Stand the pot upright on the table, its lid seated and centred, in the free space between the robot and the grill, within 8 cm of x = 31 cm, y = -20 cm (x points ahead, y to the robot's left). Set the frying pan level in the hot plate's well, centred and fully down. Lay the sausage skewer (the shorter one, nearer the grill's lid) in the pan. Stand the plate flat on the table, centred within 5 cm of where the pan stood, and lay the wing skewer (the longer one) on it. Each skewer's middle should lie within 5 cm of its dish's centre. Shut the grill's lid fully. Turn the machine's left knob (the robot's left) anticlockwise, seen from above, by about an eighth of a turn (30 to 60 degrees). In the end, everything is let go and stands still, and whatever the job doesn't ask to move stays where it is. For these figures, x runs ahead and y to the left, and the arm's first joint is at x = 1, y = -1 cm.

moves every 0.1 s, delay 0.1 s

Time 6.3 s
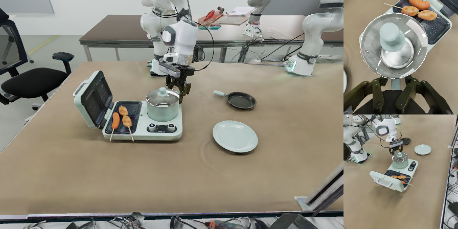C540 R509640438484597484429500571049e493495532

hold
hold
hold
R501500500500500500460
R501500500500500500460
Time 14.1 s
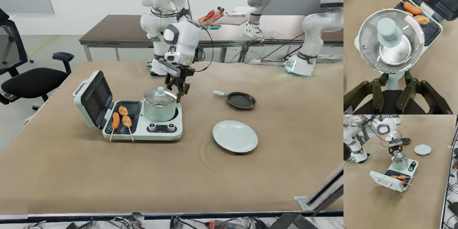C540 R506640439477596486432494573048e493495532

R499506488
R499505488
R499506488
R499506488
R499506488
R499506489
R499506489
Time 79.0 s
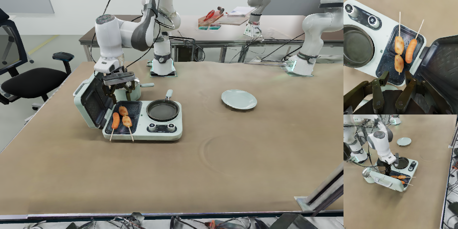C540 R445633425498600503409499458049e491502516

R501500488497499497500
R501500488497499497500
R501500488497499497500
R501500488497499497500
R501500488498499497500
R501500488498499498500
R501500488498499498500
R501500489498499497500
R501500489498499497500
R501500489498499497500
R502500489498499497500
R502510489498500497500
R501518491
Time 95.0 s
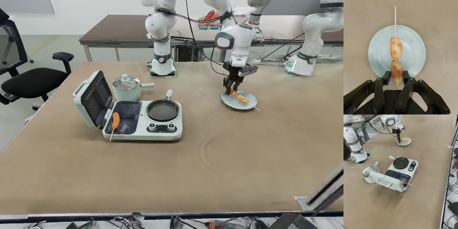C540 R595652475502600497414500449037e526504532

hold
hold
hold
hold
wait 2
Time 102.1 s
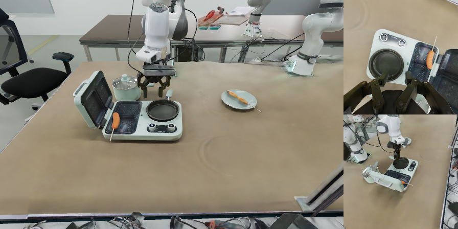C540 R482624421488599497404488474053e493497528

R464502480502503504500
R462502479502503504500
R461503479502503504500
R457502477502504504500
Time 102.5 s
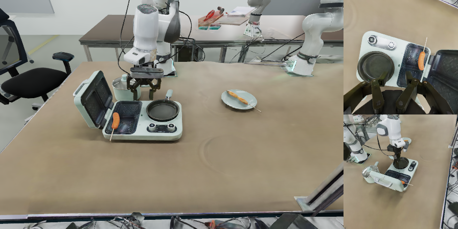C540 R471624416487599497404486476053e494499523

R464502481503503504500
R462502480503503504500e499515474
R461502478503503504500e498516472
R459502476502503503500
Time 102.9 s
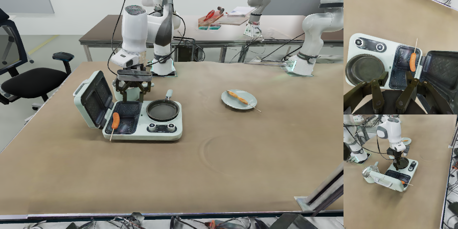C540 R461624411485599498403484479053e493502517

R468503481502503503500
R472507483502503503500
R477511485503502503500
R480512486503502502500
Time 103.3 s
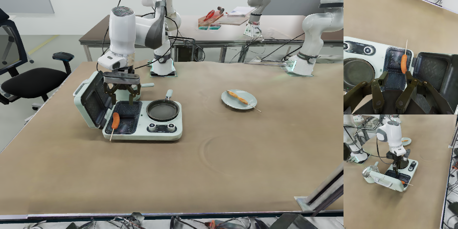C540 R450624406483599498403483482053e491505512

R483515488502501502500
R486516491
R490515493
R493514493
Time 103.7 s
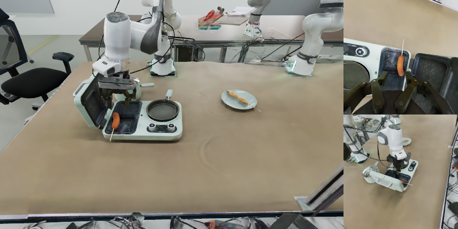C540 R446627405482598500403483483053e491508508

R494512492
R493511492
R493511492
R493511492
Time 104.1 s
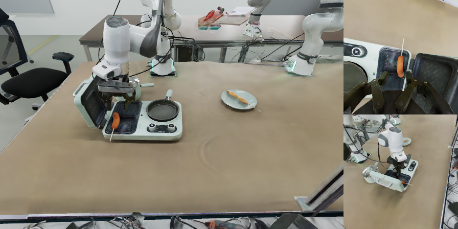C540 R445630405482598500403483483053e491509506

R494508492
R495506492
R495504492
R496503493
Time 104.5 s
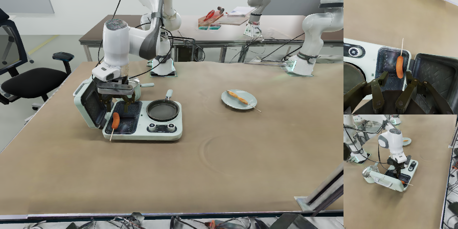C540 R445632404482598500403483483053e491510505

R496503493
R496503494
R496503494
R496503494
R496503494
R496503494
R496503494
R497503495
R498502497
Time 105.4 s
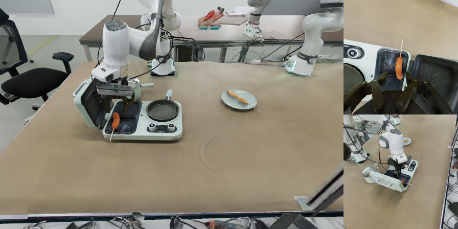C540 R444632403482598500403482483053e491511505

R499501498
hold
hold
hold
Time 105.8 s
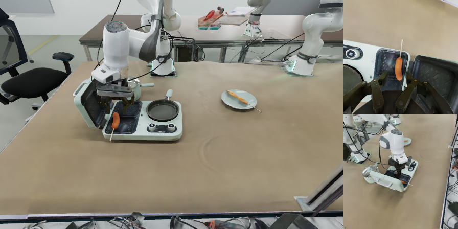C540 R444633402481598500403482482053e491511504

R497511500500501499492
R495523500500502497492
R494530500500502497493
R493531499
R494526499
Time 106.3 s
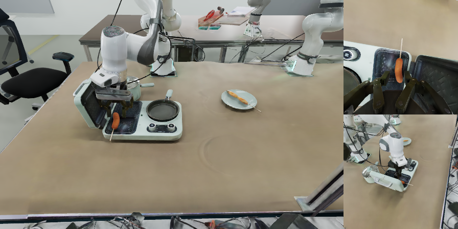C540 R443638403484599500403484484045e491513502

R497520498
R500511498500500499460
R501504498500500499460
R501499498500500499460
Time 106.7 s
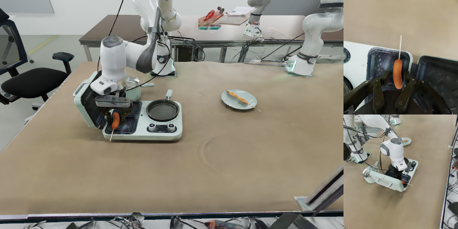C540 R441645403484599501402485485038e490516498

R501497499500500500468
R502498500500499500472
R502499501500499500472
R502499501500499500472
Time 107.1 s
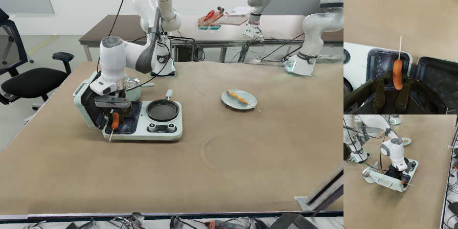C540 R441645402484599500402485485028e490517498

R502499501
R501499501
R501499501
R501499501
R501486501
R501474501
R501460502
R501447506
R500455510
R500467512
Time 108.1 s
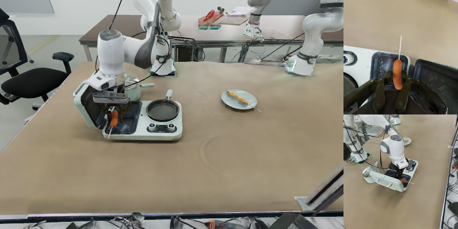C540 R442637399485599498402485485028e489515500

R499481513503500501490
R498492514504500502490
R498495514504500503490
R498495513503500503490
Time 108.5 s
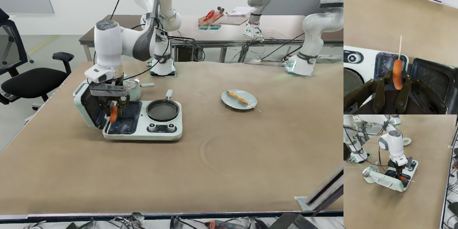C540 R442632399487599498402487485028e489512503

R497495512503500503490
R497495512503500503490
R497495512503500503490
R497495512503500503490
R497495512503500503490
R498495511503500502490
R500496508
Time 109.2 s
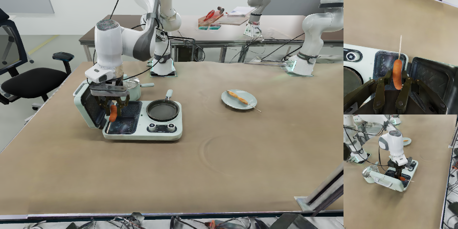C540 R441632401485599500402485484028e489512503

R501496506
R501496505
R501496504
R502496504
R502496504
R502496504
R502496504
R501496504
R501496504
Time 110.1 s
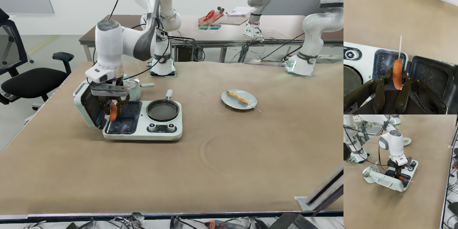C540 R441632402485599501403485483028e490512503

R501497503
R501499502
hold
hold
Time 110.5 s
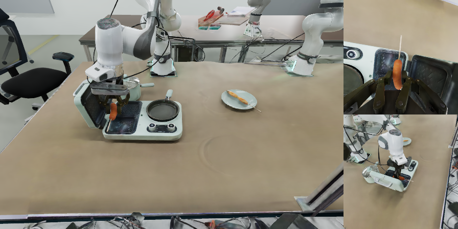C540 R441631402485599501402485484028e490511504

hold
R507499503499496500490
R513499506500492499490
R525499510499484498490
R533498512499478496490
R539498514498473495490
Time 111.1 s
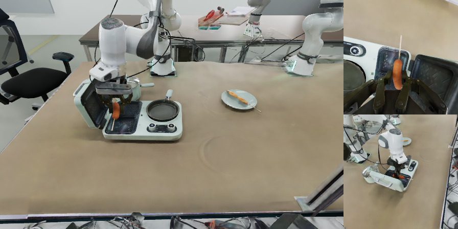C540 R444631404485599502403485479028e490510505

R541497515498471495490
R540497516498471495490
R540497516498471496490
R540497516498470496490
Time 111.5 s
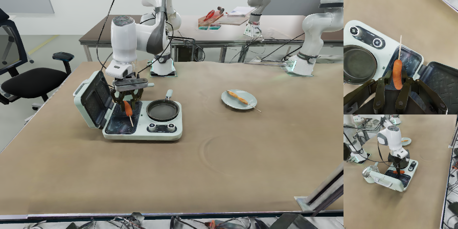C540 R457631409490599499413490452028e491505512

R539497515498470496490
R539497514498470495490
R538496514498471495490
R538496513498471495490
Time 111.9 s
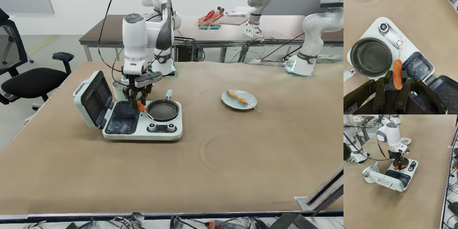C540 R469631414494600497430494429028e491501518

R539496513497471495490
R540496513497472494490
R541497513497472494490
R538499511498473494490
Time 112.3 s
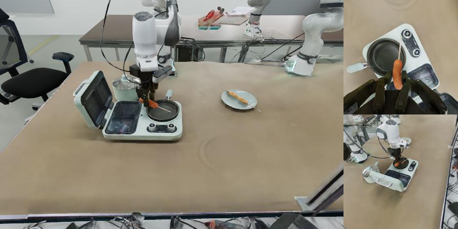C540 R480631420498600497454496412028e491499522

R535502508498474493490
R528509504497481494490
R523516502497487494490
R515514499497493495490
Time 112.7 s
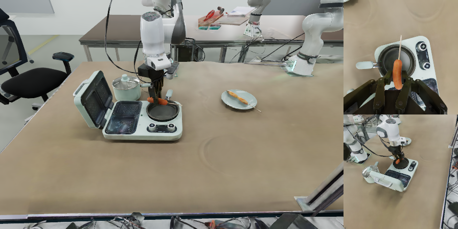C540 R490632424502600498476498403028e491498525

R510516496497496496490
R506517492497498497490
R505518490498499497490
R505519489498499497490
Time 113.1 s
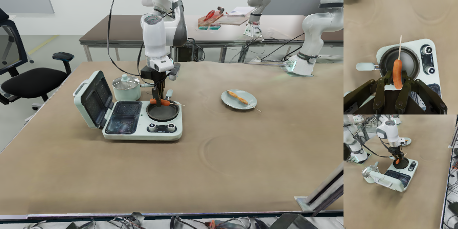C540 R492635426503600497480498402028e492498525

R505519488498499497490
R504518488498499497490
R504518488498500497490
R504517488498500497490
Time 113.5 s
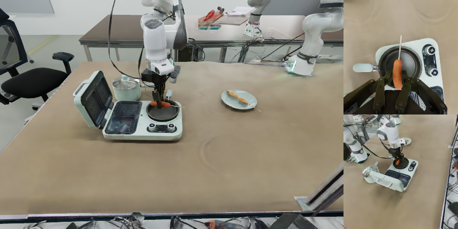C540 R492639427503600498480498402028e492499523

R504515488498500497490
R504512488497499497490
R503510488497499497490
R503508488498499497490
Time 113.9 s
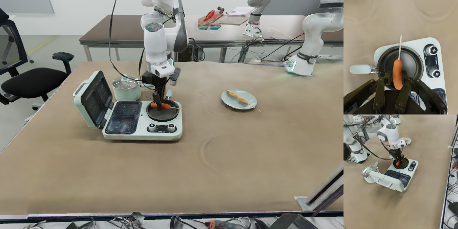C540 R492641426503600498480498402028e493500521

R503507489498500497490
R503507489498500497490
R503507489498500497490
R503507489498500497490
R503507489498500497490
R503507489498500497490
R501506490
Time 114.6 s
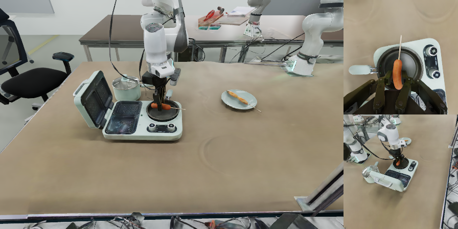C540 R493641426504600497480498402028e493500521

R499505491
R499502493
R500500494
R501499494
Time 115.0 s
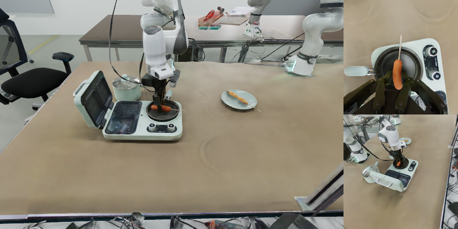C540 R493643425505600496480497402028e493501519

R501498495
R500499495
R500499495
R500499495
R500499495
R500499495
R500499496
R500500497
hold
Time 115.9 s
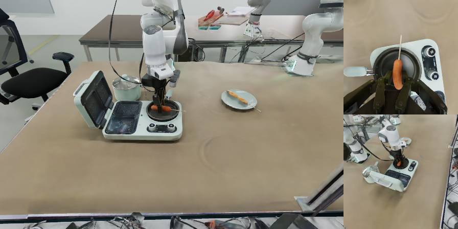C540 R493643424506600495480497402028e493501519

hold
hold
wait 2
R500499501500500500516
R500499501500500500516
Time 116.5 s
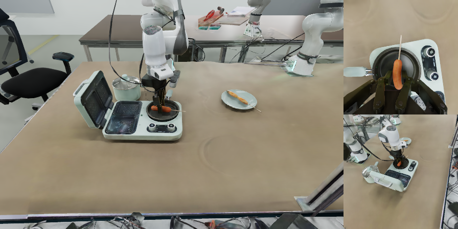C540 R493643423506600495480497402028e493501519

R500499501500500500516
R500499501500500500511
hold
hold
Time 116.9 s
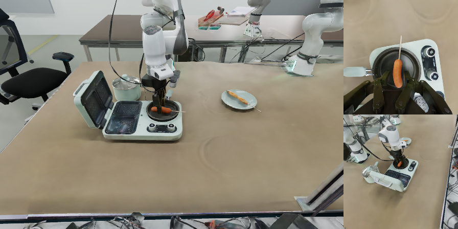C540 R493643423506600495480497402043e493501519

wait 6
R500485501
R500470501
R495453501501501500488
R489440502501502500488
R472438501502510501489
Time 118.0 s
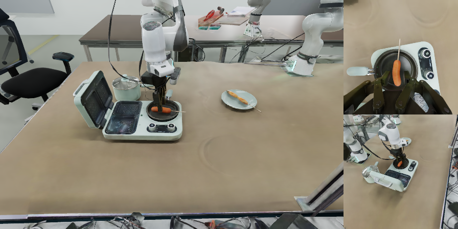C540 R494637422507600495481497402037e492500521

R457442500503518501500
R444450499504525501500
R438457497505527501500
R435462495506528501500
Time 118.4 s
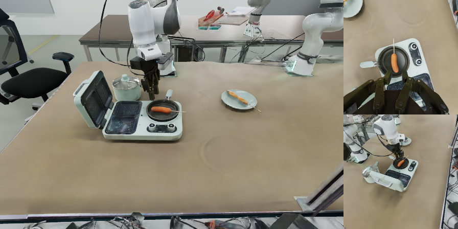C540 R483620420510599495465499406031e488496529

R436463494506529501500
R438463492506529501500
R439463491506529501500
R439464490507529501500
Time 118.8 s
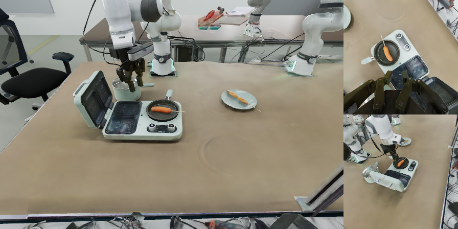C540 R465608418511599496441503420031e485496530

R438466488507530501500
R442473487507528501500
R447480486506525500500
R455486487506522500500
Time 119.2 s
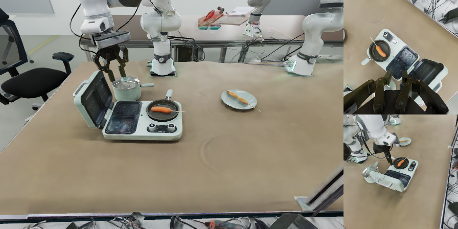C540 R447596417511599497421507439031e482497528

R456490487506522500500
R455492488506522500500
R456493489506521500500
R453495490505521500500
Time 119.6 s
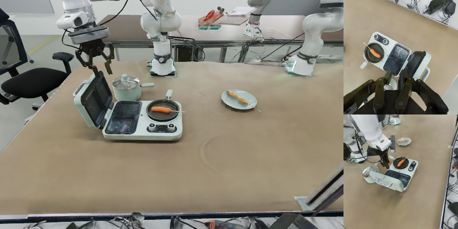C540 R436592414512599498412509453031e480499523

R451497491505522500500
R451499492505522500500
R450501493506522500500
R450502492506522500500
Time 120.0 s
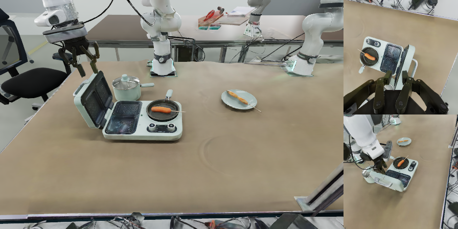C540 R421590413513599498404512473031e475504516

R453503492506520500500
R466503493505515500500
R471507493505514501500
R477510494505514501500
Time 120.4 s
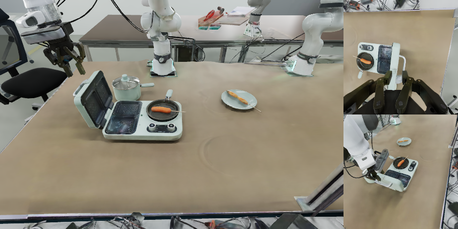C540 R410590412515599498402515488031e471509510

R481509495504513501500
R486512497504510501500
R490513498503507501500
R494512499503505501500
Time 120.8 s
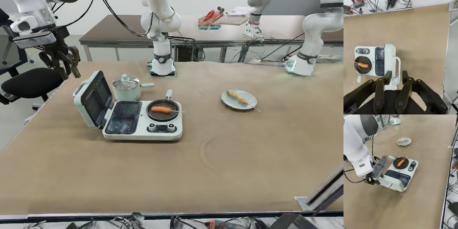C540 R404593411515599498401515497031e468513506

R495511498503504502500
R494511498502504502500
R494511497502504502500
R494512497501504502500
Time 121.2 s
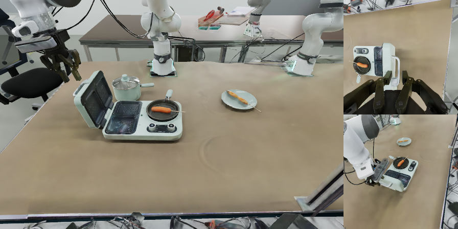C540 R404596411516599500401516498031e468514505

R493511497501504502500
R494508498501504502500
R494506499501504502500
R495504499501504502500
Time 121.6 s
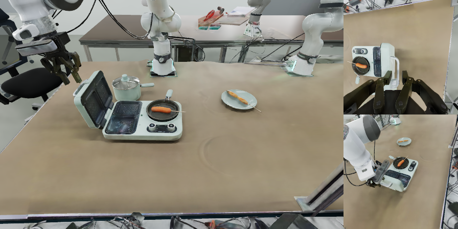C540 R404599411516599500401516499031e467515504

R495503499501504502500
R495503499501504502500
R495503499501504502500
R495503499501504502500
R495503499501504502500
R495503499501503502500
R497503499
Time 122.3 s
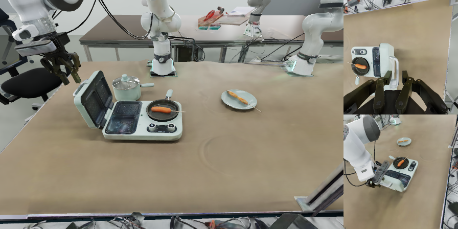C540 R403599411516599500401516500031e467515504

R499502499
hold
hold
hold
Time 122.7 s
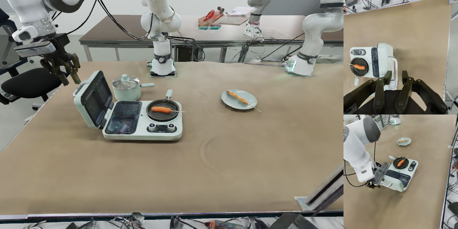C540 R403600411515599500401515501031e467515504

hold
hold
hold
hold
hold
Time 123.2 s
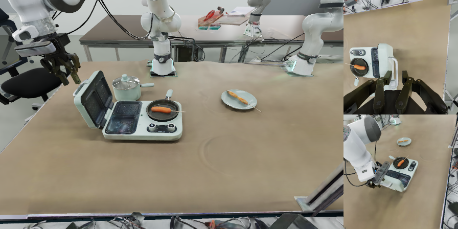C540 R403599411514599500401514502031e468515503

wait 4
R501510500
R503521499
R505530500
R507536501
R516522501500499500500
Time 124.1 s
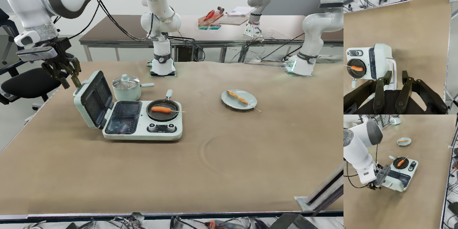C540 R402605410513599500401513503031e468516502

R524506502499499501500
R535492501499499503500
R543483504499500504500
R551480509500499505500
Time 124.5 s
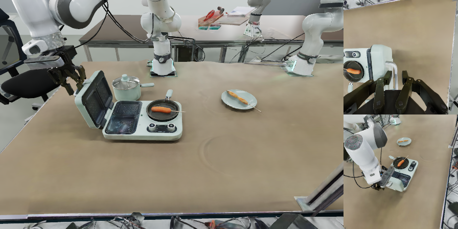C540 R407609408511599500401511503031e471516502

R558481512500499506500
R546486514500499504500
R546491515501499504500
R544495517501499504500
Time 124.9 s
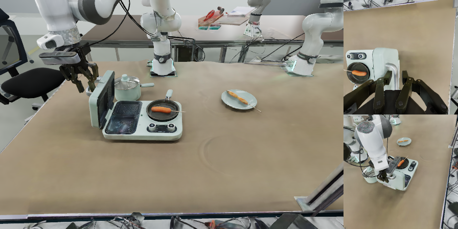C540 R420605406505600499400505503031e479510507

R531497516501499504500
R535500515501498504500
R539502515501498503500
R530500515501498503500
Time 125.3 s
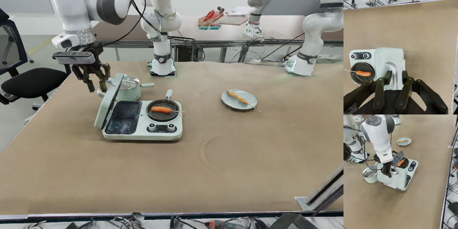C540 R431606406502600500400502504031e483506511

R534504514501498502500
R537507514
R527505513
R531509513
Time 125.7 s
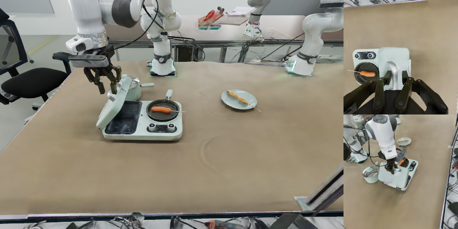C540 R441609407502600500400502504031e486505513

R533512513
R525509513
R527513513500498502500
R528515512500498502500
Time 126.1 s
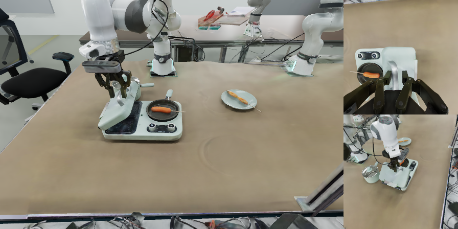C540 R450614407502600501400502504031e488504513

R527518512500498502500
R527520512500497502500
R522520511500497502500
R518519510
